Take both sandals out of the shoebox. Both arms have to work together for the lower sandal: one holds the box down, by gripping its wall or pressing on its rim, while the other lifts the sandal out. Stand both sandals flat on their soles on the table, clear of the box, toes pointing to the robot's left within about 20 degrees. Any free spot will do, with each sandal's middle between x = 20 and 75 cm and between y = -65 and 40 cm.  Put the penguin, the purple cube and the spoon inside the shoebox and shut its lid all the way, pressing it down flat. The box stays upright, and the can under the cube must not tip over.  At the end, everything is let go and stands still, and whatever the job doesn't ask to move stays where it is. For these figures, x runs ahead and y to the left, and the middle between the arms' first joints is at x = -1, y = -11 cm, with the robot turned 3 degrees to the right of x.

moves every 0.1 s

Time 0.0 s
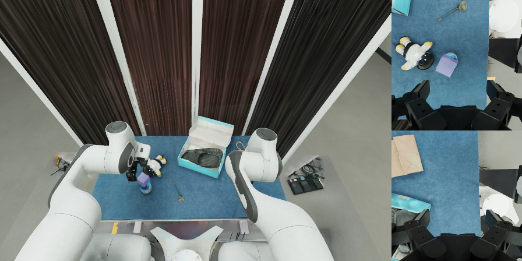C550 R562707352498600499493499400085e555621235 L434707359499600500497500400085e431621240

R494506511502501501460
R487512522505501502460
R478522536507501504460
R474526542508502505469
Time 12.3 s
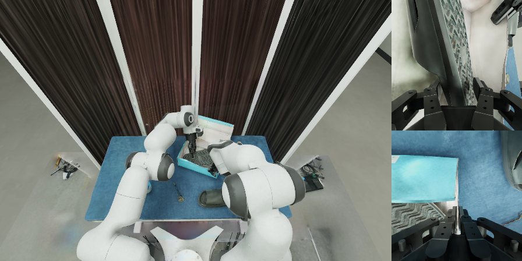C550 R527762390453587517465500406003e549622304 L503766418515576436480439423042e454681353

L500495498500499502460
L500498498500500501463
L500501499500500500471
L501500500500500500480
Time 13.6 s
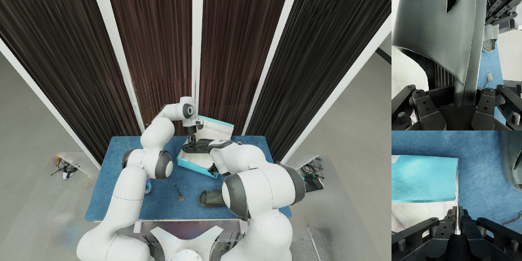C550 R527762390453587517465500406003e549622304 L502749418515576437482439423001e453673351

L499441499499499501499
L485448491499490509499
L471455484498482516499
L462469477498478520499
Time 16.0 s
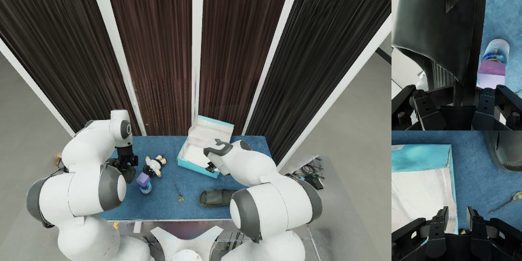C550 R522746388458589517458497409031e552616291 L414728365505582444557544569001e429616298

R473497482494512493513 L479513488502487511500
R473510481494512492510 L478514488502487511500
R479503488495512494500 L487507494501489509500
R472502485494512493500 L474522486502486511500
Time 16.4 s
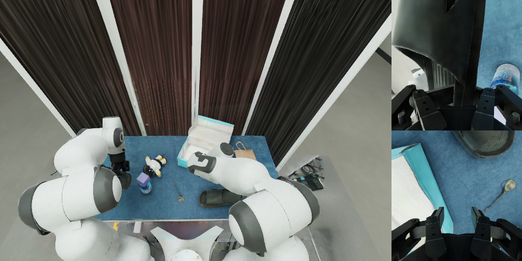C550 R510748380470594515442494419042e550616287 L405733360504584446534550580001e427616296

R474504484495512493500 L484516493502490508500
R473507483494512492500 L477525486502487511500
R475507486495511493500 L486514494501489509500
R470509484494512493500 L481534491501491508500
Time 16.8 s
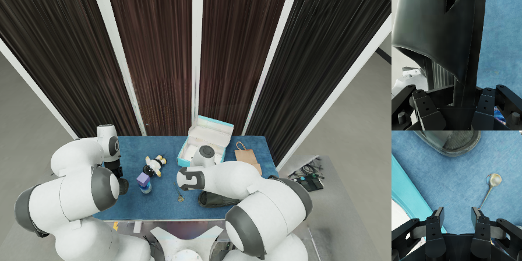C550 R498751373482598511428494431042e547616287 L398742355503585448512552585001e426616296

R475507486495512494500 L491525497500494505500
R468509482494514492500 L485541493501492507500
R476507487495511494500 L491522497501494505500
R470520484494512492500 L493537497501498502500
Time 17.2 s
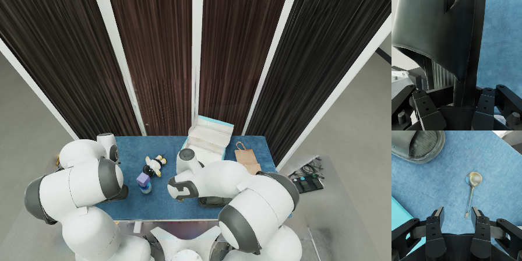C550 R487755365493600505416497446042e542618291 L394755352502586448500552586000e426619305

R466532482493516492500 L497547501500499502500
R475539488495509494500 L498555502
R490534499 L500548501
R507515506 L501527504
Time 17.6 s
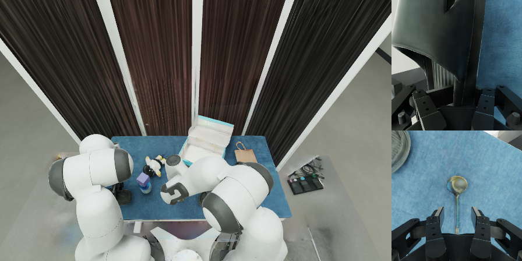C550 R479769361500600499411500455042e533624301 L393774352501585448498552585000e427626319

R502503501 L499518502
R496496498 L499509501
R500498499 L500504502
L500499502
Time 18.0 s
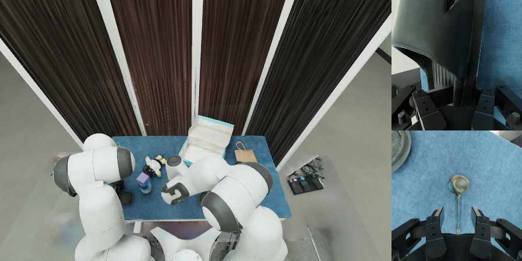C550 R480770361500600499411500455042e533624302 L393778352501586448498552586000e427628323

hold
hold
hold
hold
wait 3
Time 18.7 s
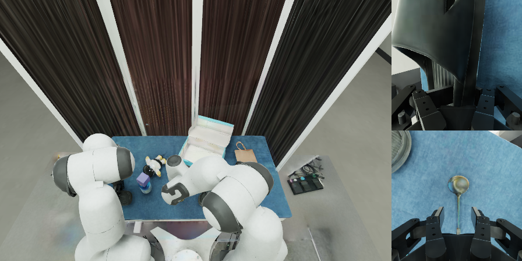C550 R480769361500600500411500455042e533624302 L393778352501586448498552586000e427628323

R499508499 L500498501500500500540
R499516498 L500496501500500500540
R499523498500499500500 L500494501500500500540
R500523501 L500494501500500500540
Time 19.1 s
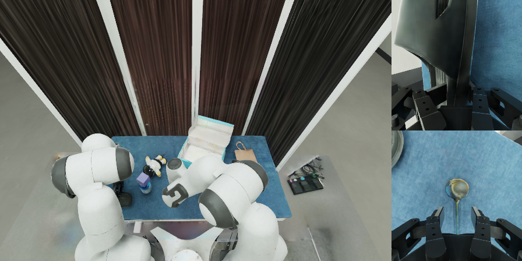C550 R480776360500600499411499454042e530626305 L393776353501586449499551586024e427627321

R500516503 L499495501500500500540
R499512503e487507503 L499494502500500500533
R499507501501500500460e489504498 L499494511500500500525
R498504500501500500460 L500495520500500500516
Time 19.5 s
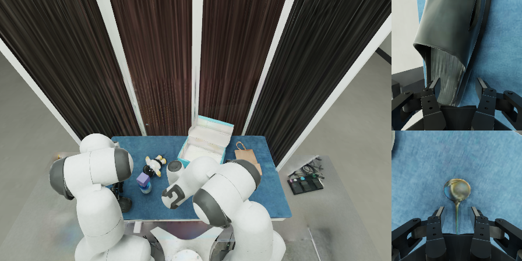C550 R479780360500600500411500454035e527629306 L393773356501586449499551586058e427626319

R501502501500500500460 L500484522503500500508
R502501503500500499469 L501472519505500500500
R500501501500500500478 L501452510507499500500
R499501500500500500486 L502443505507500500500
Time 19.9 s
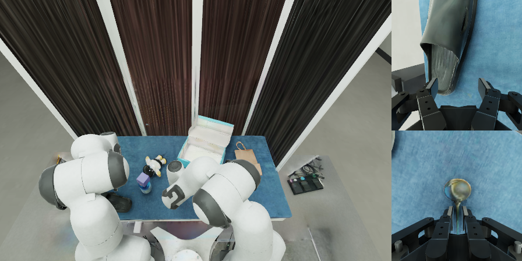C550 R479780360500600500411500454013e526629306 L393759363501590456499544590061e427621309

R500502501500500500487 L518445502509507499520
R500501501500500500487e494501497 L532450502510513498520
R500501501500500500487e493501496 L550463502514518496517
L555473503517521495509
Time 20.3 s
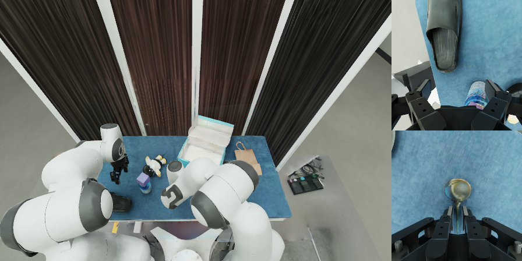C550 R479780361500600500411500454013e525629305 L405739365498595470516530594081e425614285

L559483503519523495500
L560486504519523495500
L544500504514517496500
L529514502509511496500
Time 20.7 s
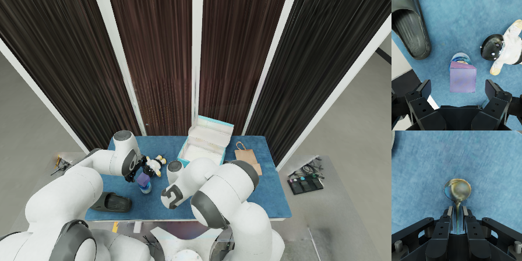C550 R479780361500600500411500454013e525629305 L429734367499600498549502587081e423615264

L511515502503505498500
L505505502
L500498501
hold
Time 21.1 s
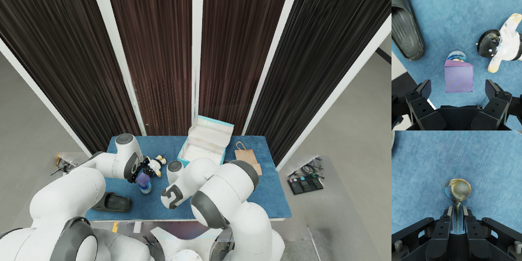C550 R479780361500600500411500454013e525629305 L431736368500600500551500586081e423614265

hold
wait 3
R501489500 L502509501500498500500
R501477500 L502518501500497500500
R504453503 L502525501
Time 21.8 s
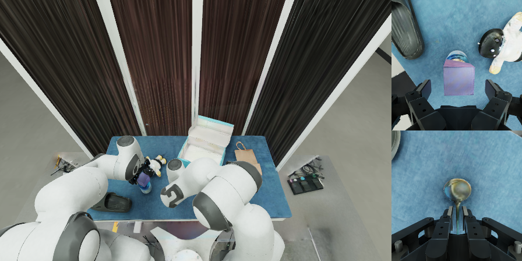C550 R479777361500600500411500454013e527627304 L431740368500600499549501587081e423614268

R508439504 L501524501
R520441514 L500517501
R529451523499501500490 L500513501
R539467534 L500507501500500500460
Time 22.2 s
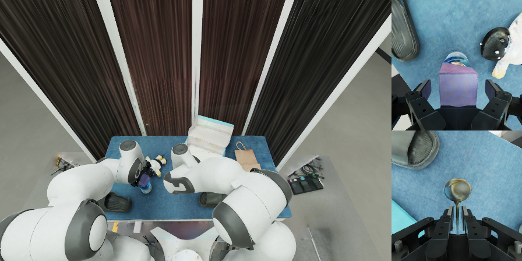C550 R489752370500600500410500456013e540619293 L431748368500600500549500587080e425614275

R540474537 L500504500500500500460
R541483538499501500490 L500501500500500500460
R542487539 L500501500500500499460
R542492540 L500501500500500500460
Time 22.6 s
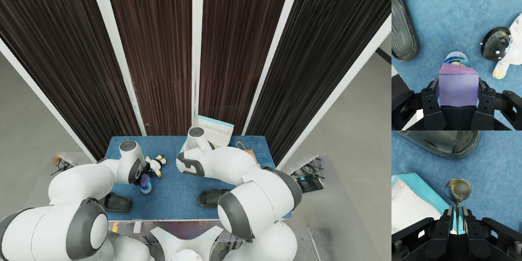C550 R508746388501600500410501457013e544619296 L431748368500600500549500587048e426614276

R541494541500501501490 L500501500500500500460
R540502540 L500501500500500500460
R539508540 L500500500500500500460
R526530528499500501490 L500500500500500500460
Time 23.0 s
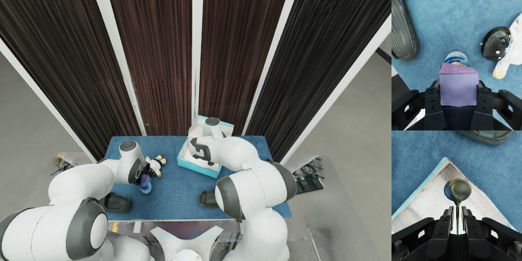C550 R526749405501600500409501458013e544624306 L431749368500600500549500587043e426614276

R512545517
R498550505
R496542502
R498533501
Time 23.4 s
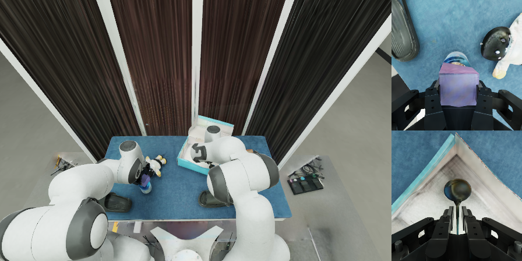C550 R528770407501600500409501458013e539632318 L431749368500600500549500587043e426614276

R498532501
R497524502
R497513502
R497500501500500501517
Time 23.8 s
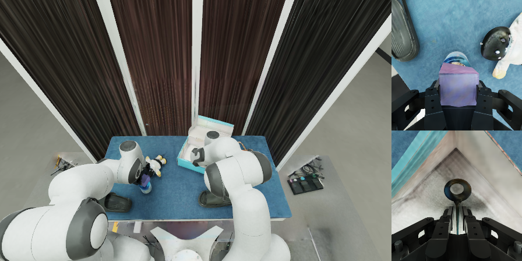C550 R528779408501600500409501458013e538637324 L431749368500600500549500587043e426614276

R498499500500500501517
R498499500500500501517
R498498501500500501510
R497498501
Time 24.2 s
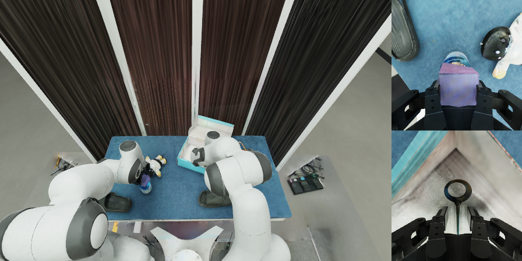C550 R528780407501600499409500459030e538638324 L431749368500600500549500587043e426614276

R497497501
R497497501
R499498500
hold
